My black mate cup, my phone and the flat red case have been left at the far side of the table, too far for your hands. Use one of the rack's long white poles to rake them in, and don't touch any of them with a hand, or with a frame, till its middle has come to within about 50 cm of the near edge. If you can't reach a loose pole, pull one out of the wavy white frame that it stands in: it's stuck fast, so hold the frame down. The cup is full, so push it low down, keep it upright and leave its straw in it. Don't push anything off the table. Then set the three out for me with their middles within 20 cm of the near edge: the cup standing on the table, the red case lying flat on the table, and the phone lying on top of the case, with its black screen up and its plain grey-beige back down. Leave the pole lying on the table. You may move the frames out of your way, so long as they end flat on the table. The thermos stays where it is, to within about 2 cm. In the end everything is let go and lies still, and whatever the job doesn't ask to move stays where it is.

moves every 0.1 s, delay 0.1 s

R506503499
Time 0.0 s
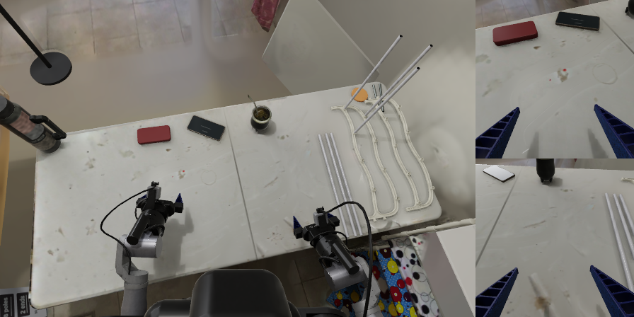C569 R578770303478560577595497529104e607703189 L443776321511562578599496489104e435735202

R513505497501501501500
R527513492502502501500
R537518489503503501500
R548524486503505501477
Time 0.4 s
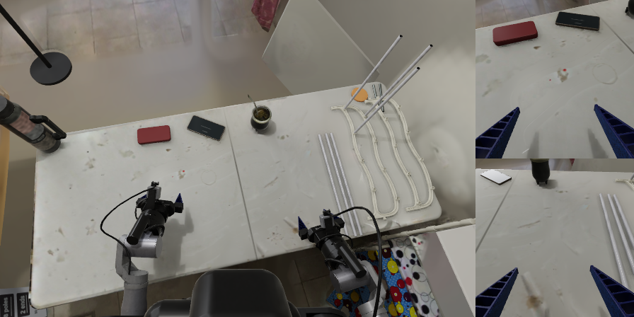C569 R585773302479556580596497528104e610699190 L443776321511562578599496489104e435735202

R554526484504505501477
R556528482504504501466
R554527484504504501477
R549527486503503500466
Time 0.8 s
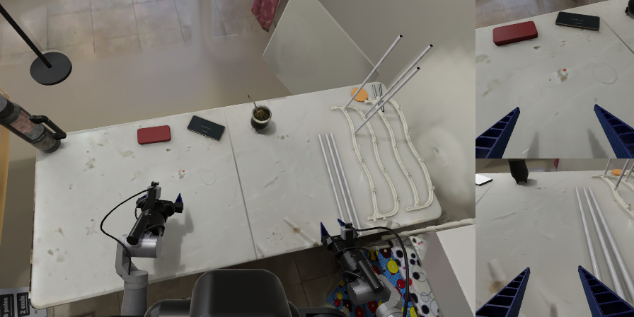C569 R607782297483549585598499520065e617691197 L443776321511562578599496489104e435735202

R545526487503503501476
R536521490502503501477
R529519491501502500488
R519513496502501499490
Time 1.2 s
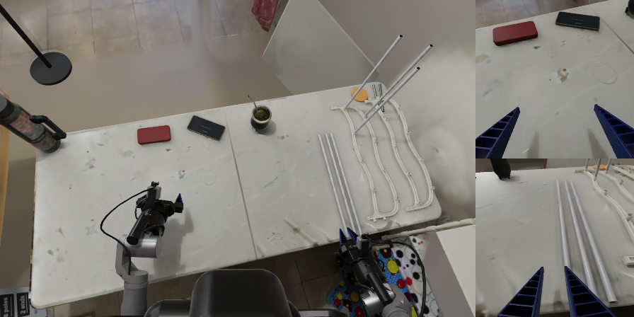C569 R623791292485545588599501516029e616697204 L443776321511562578599496489104e435735202

R513509497501501499495
R506504499
R502501500
hold
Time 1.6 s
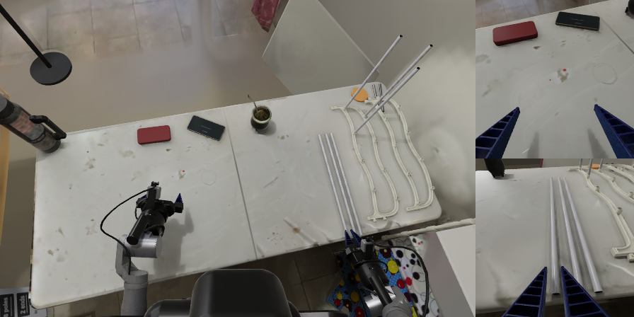C569 R628794290487544589599500515022e614701207 L443776321511562578599496489104e435735202

hold
R499502500
R499504500
R500506500
R501506501500499500500
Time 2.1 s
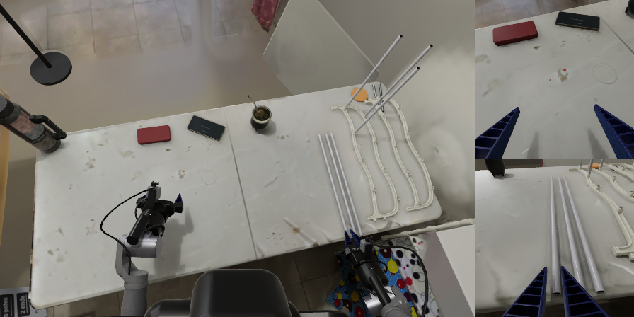C569 R628795290486544589599500515022e613703207 L443776321511562578599496489104e435735202

R500506501
R501503501
R500504500
R500505500
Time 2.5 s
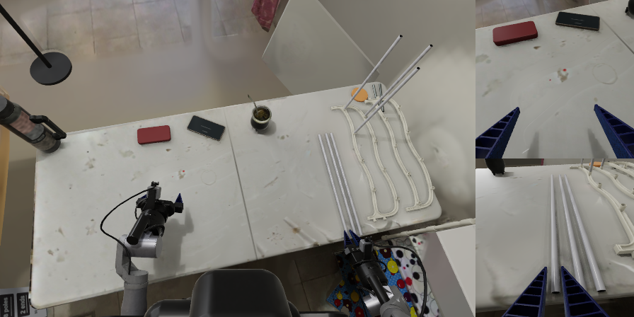C569 R628797291486544589599500516022e612705209 L443776321511562578599496489104e435735202

R499506500
R500504500
R500504500
R500505501
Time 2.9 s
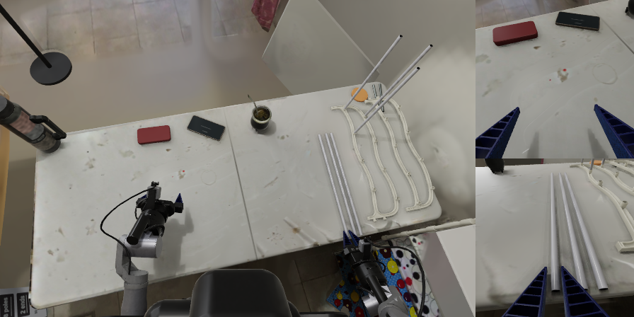C569 R628799290486544589599500516022e610707210 L443776321511562578599496489104e435735202

R499506501
R500504500
R500504500
R500505500
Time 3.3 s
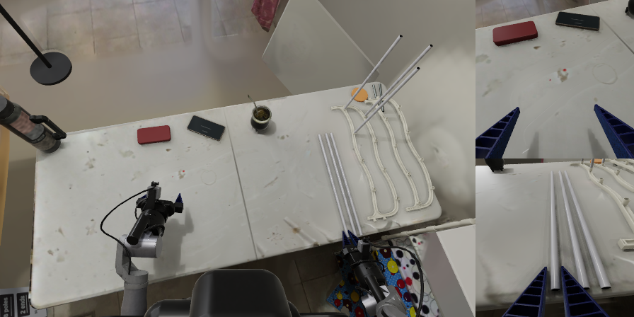C569 R628801291486543589599500516022e609709212 L443776321511562578599496489104e435735202

R499507499
R500500500500500500500
R500500500
hold
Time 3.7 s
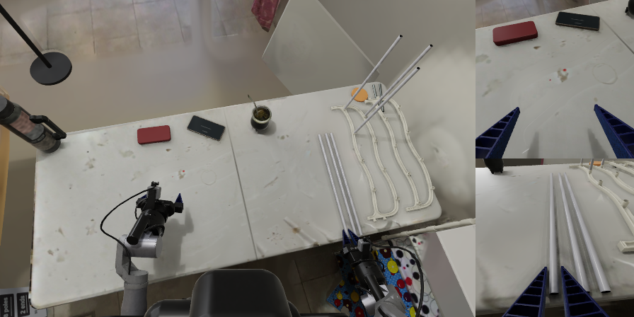C569 R628801292486542589599500516022e608710213 L443776321511562578599496489104e435735202

hold
hold
R501501499500500500478
R501501499500500500478
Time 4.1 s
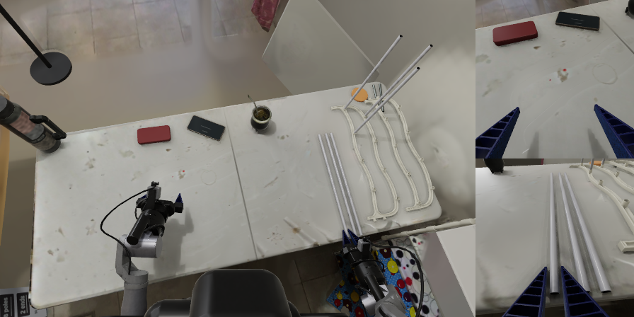C569 R629801291486543589599500516011e608710213 L443776321511562578599496489104e435735202

R499501500500500500489
R498501500500500500489
R499500500500500500489
R500497499
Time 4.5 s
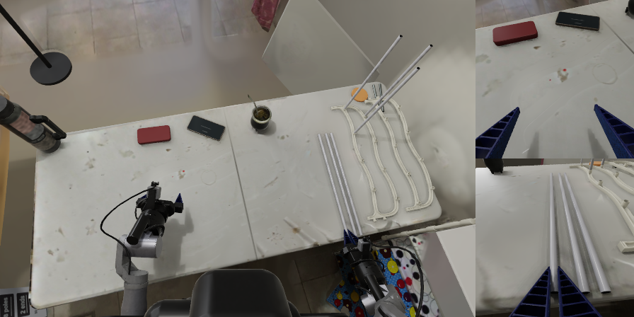C569 R628801292486542589599500516011e608710212 L443776321511562578599496489104e435735202

R501494498
R495488499500498500490
R489483500501496500490
R475482500501492501490
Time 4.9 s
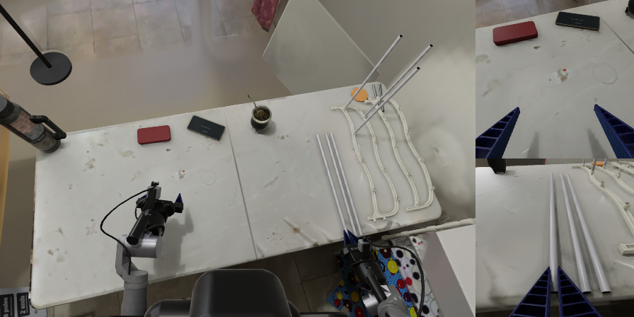C569 R626798291484543589598499518011e611706210 L443776321511562578599496489104e435735202

R465483498501488501490
R454485497501485501490
R448488496501483500490
R444492500500484501490
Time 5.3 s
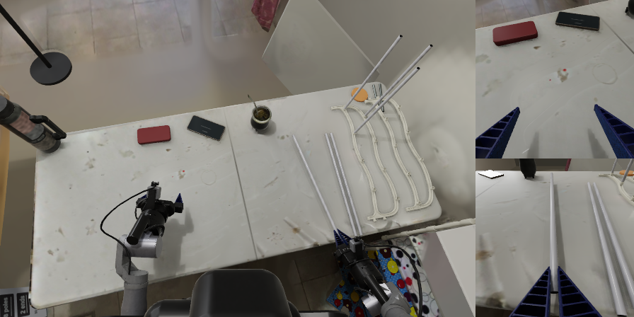C569 R611792290467542585593499536011e615699208 L443776321511562578599496489104e435735202

R444493505500486501490
R442493516501489501490
R442495523501493501490
R440496529502496501490
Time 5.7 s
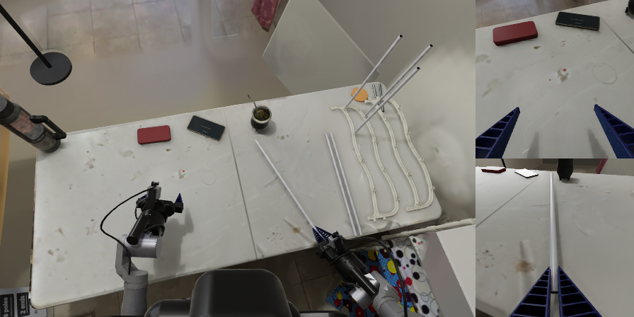C569 R585791294452544576585500553011e615699210 L443776321511562578599496489104e435735202

R439497533502497501490
R440496535
R441496536502498501490
R441496535
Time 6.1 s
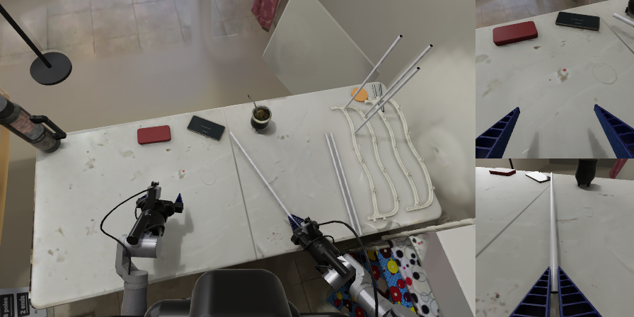C569 R563792306450543575583499556011e611706214 L443776321511562578599496489104e435735202

R441496536501498501490
R441497535
R441497535502498501490
R443499534
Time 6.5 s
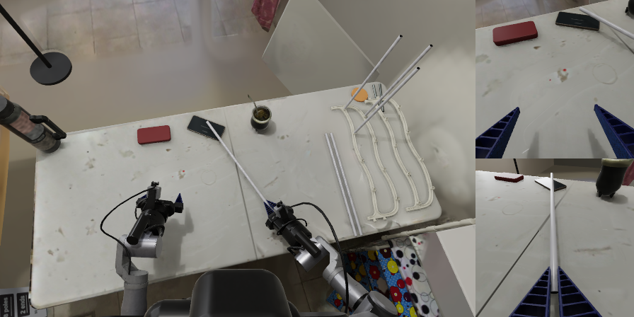C569 R538792319448543574582500558011e600717222 L443776321511562578599496489104e435735202

R443499535501498501490
R443499535
R443499534
R443499533501499500490
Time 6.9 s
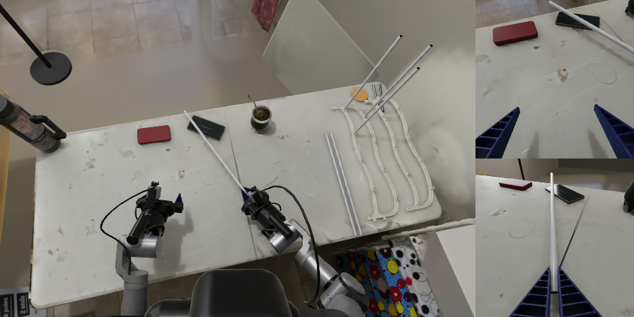C569 R514792333446542573580500560011e583726234 L443776321511562578599496489104e435735202

R444499535501498500490
R450500531
R457500526
R472501518500499500490
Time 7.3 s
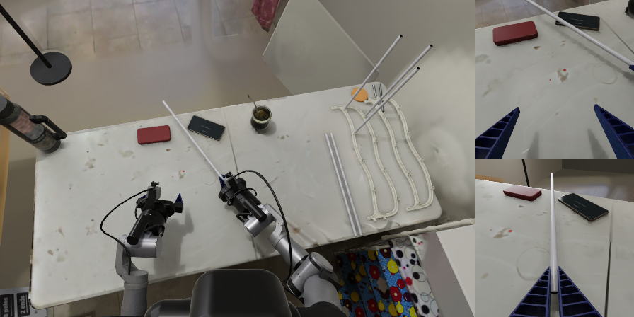C569 R491793346444541572579500561011e563726247 L443776321511562578599496489104e435735202

R481500513
R493501507
R496498502
hold
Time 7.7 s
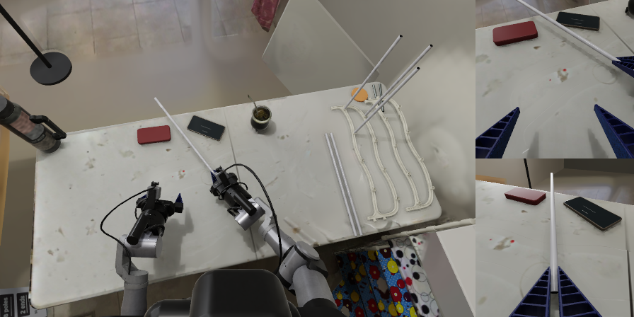C569 R484793350443541571578500562011e554723254 L443776321511562578599496489104e435735202

R501499502
R501499502
R500498501
hold
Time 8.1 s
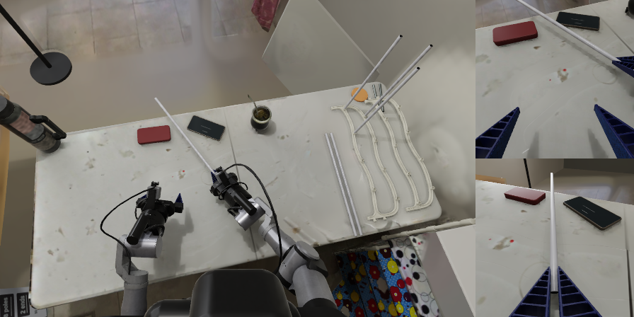C569 R484793350443541571578500562011e554723254 L443776321511562578599496489104e435735202

hold
hold
hold
R501502500499500499490
R501503500
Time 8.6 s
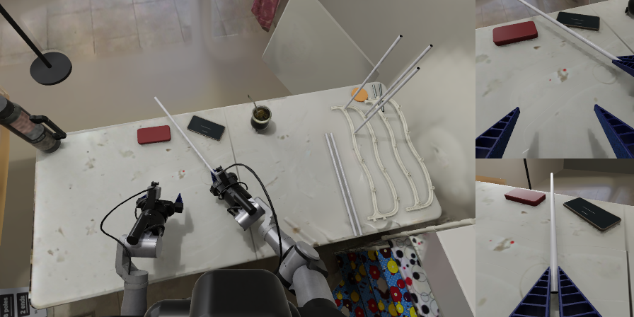C569 R484793350443541571578500562011e554723254 L443776321511562578599496489104e435735202

R500504501497500497490
R499505501495500496490
R496503499496499497490
R494503497497498497490
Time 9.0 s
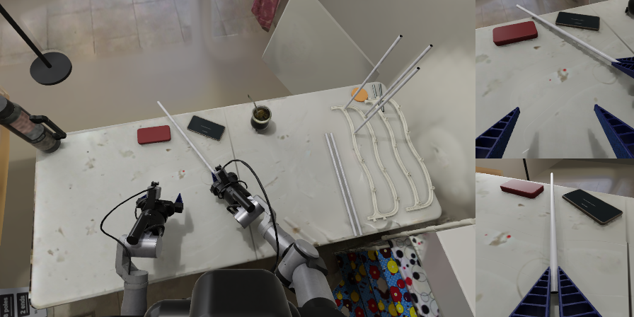C569 R485795350445547569578500562011e554722255 L443776321511562578599496489104e435735202

R493502494497497498490
R492501491498495499490
R492500488499493499490
R491500486500491499490
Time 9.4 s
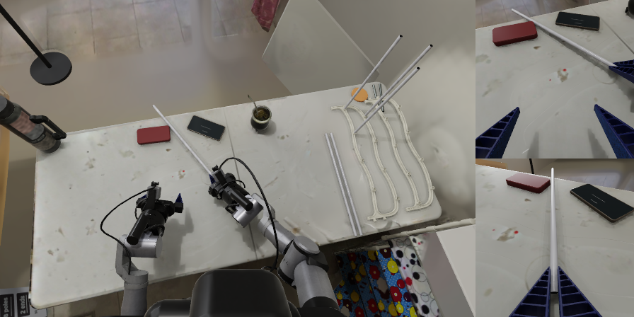C569 R482796347442551564574501567011e556720259 L443776321511562578599496489104e435735202

R491499485501490499490
R494499486501490499490
R497499487500490499490
R499499488500489499490
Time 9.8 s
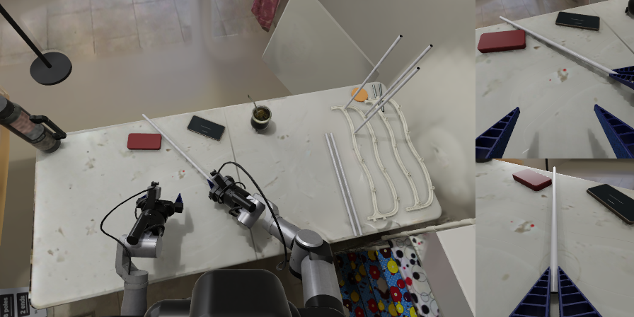C569 R480796342435551557566501575011e559716262 L443776321511562578599496489104e435735202

R500500488500489499490
R502501489501489498490
R503501489501490498490
R502500490501490498490
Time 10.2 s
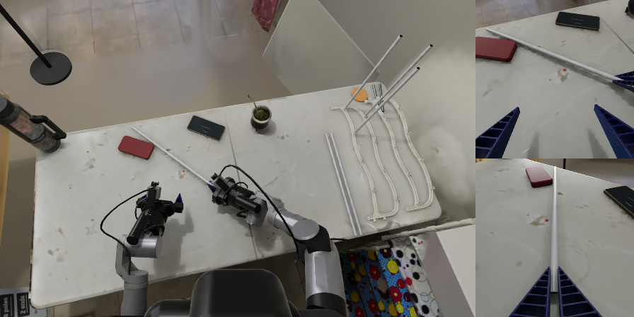C569 R481796337428551547555501584011e561708269 L443776321511562578599496489104e435735202

R501500489500491499490
R501500489500491499490
R501501488500491498490
R501501488501491498490
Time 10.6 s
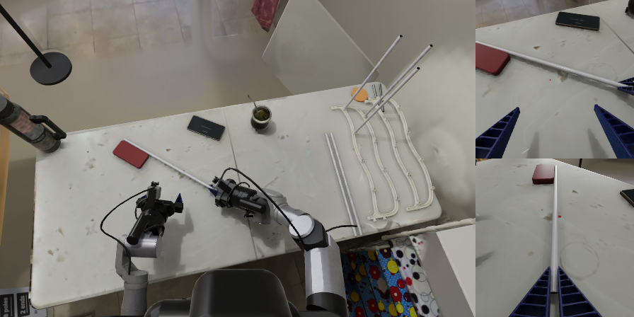C569 R481796332423552537544501590011e560705271 L443776321511562578599496489104e435735202

R500500486501491499490e504501499
R500501486500492499490e505502498
R500500487499493500490
R499500486500492500490
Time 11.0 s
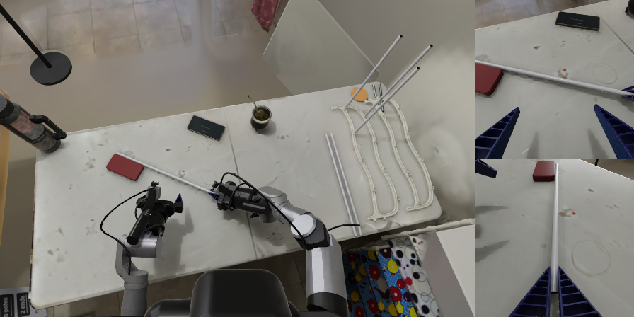C569 R481796325419553526531500595012e561704272 L443776321511562578599496489104e435735202

R500500487500492500490
R500500486500492500490
R500500486501492499490e505502498
R499500485500492499490e506502498
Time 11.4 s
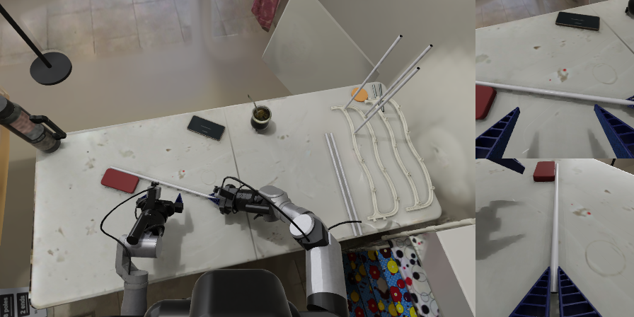C569 R482796321417553518521500598012e561704272 L443776321511562578599496489104e435735202

R499499486499494500490
R499500486500493500490
R500500485500492500490
R500500485500492499490
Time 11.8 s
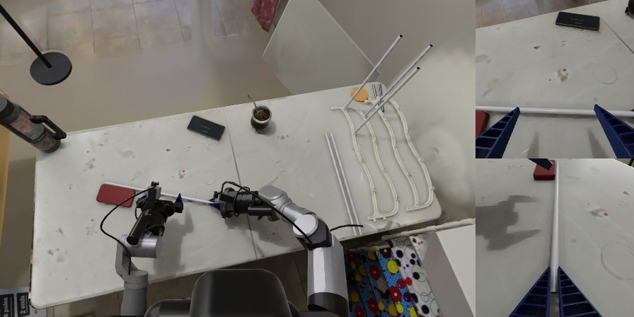C569 R482796315416554509511500599012e563704272 L443776321511562578599496489104e435735202

R499500484501492499490
R499500483500492500490e505503497
R500500483500493500490e506504496
R499499486500495500490
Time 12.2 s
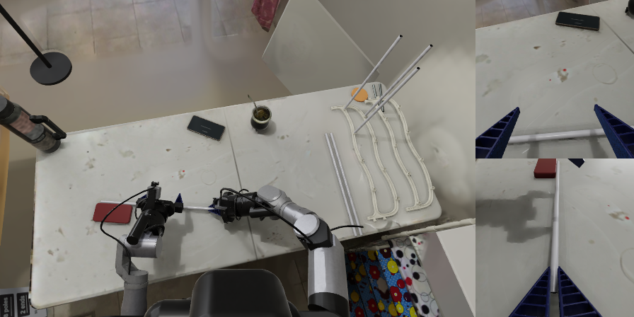C569 R482796308416555499499500600012e563704272 L443776321511562578599496489104e435735202

R499499484500493500490
R499499482500492500490
R499500482500493499490
R499500482500493499490
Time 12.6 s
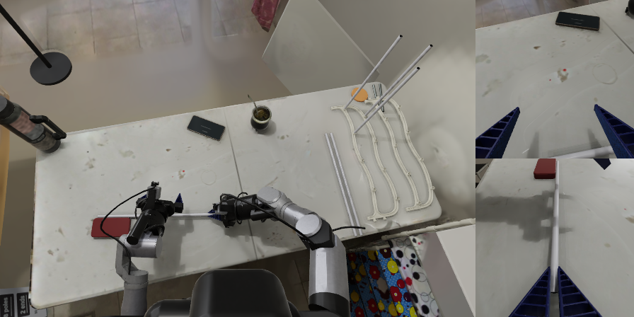C569 R482796300417555491489500599012e565704272 L443776321511562578599496489104e435735202

R500500484500493500490e505504497
R500500486501494500490e506505496
R498499492
R498499493500498500490
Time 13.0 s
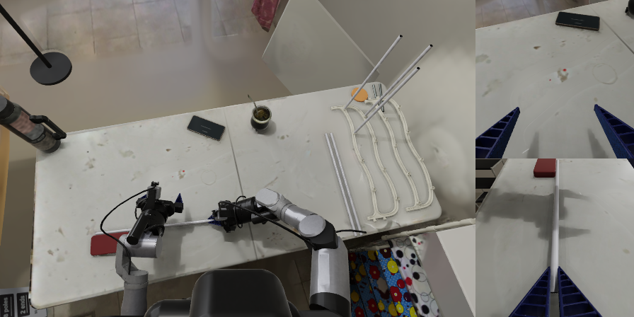C569 R482796296418555485482499598012e566704271 L443776321511562578599496489104e435735202

R499500495
R499500497
hold
hold
